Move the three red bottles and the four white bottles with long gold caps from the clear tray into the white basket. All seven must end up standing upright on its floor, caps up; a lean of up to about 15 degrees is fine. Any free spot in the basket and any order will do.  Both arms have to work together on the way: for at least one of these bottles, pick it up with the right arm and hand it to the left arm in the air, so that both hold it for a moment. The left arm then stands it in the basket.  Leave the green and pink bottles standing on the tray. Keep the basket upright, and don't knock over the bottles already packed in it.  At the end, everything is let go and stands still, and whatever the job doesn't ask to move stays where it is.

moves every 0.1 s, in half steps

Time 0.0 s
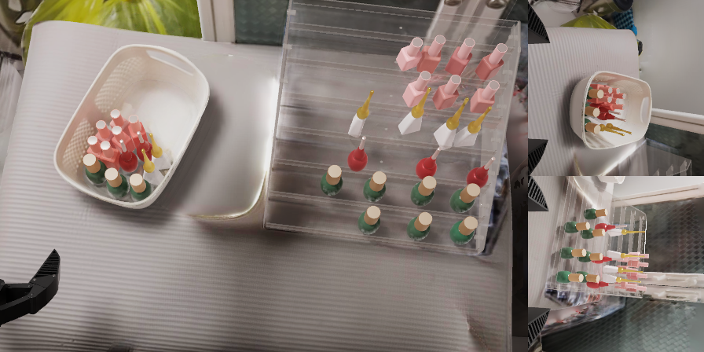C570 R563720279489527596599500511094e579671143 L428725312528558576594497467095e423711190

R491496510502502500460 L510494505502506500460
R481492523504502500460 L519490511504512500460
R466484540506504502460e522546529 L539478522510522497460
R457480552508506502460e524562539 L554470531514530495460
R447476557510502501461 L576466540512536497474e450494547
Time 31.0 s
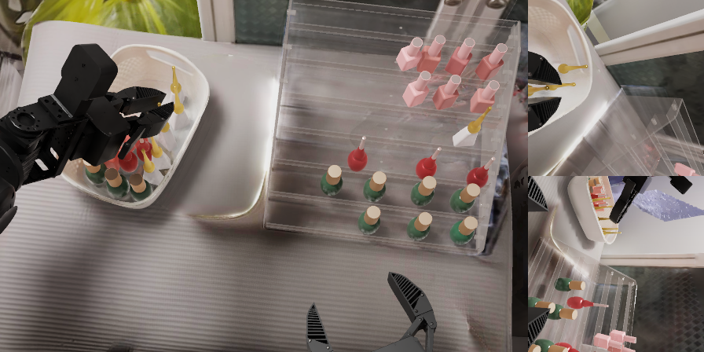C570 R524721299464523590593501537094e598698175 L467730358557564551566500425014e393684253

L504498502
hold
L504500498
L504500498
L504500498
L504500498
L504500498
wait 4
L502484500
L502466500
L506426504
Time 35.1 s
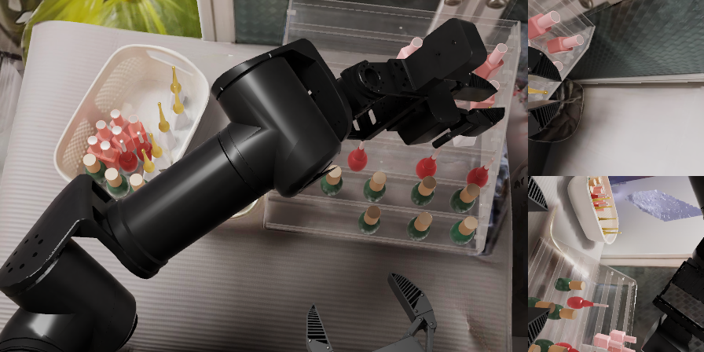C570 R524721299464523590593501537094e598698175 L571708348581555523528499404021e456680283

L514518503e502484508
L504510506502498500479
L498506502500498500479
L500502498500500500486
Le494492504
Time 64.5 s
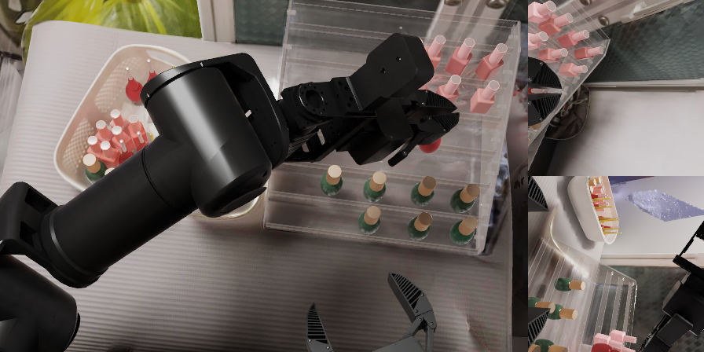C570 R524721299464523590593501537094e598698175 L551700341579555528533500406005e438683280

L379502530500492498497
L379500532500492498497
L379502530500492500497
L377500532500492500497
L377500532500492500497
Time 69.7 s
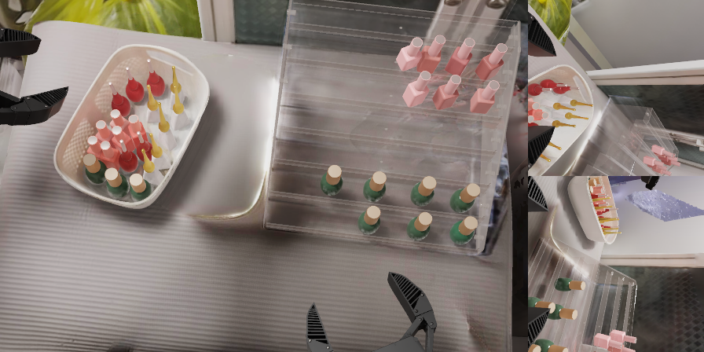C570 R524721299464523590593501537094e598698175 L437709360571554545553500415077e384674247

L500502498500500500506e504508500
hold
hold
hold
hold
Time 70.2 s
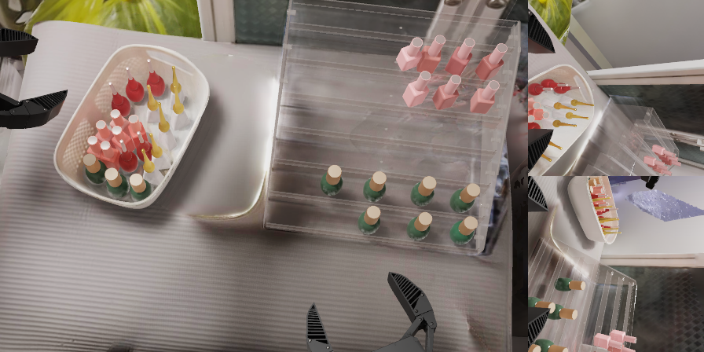C570 R524721299464523590593501537094e598698175 L437709360571554545553500415080e384675247

hold
hold
hold
hold
hold
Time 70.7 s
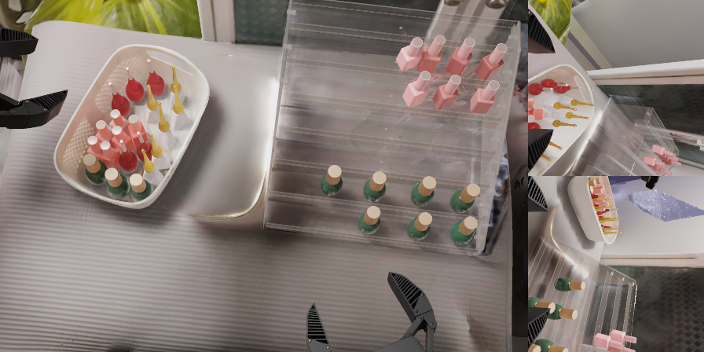C570 R524721299464523590593501537094e598698175 L437709360572554545553500415080e384675247

hold
hold
hold
hold
hold
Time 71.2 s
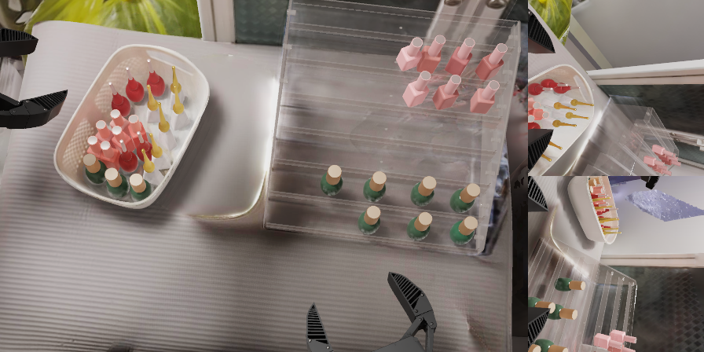C570 R524721299464523590593501537094e598698175 L437709360572554545553500415080e384675247

done
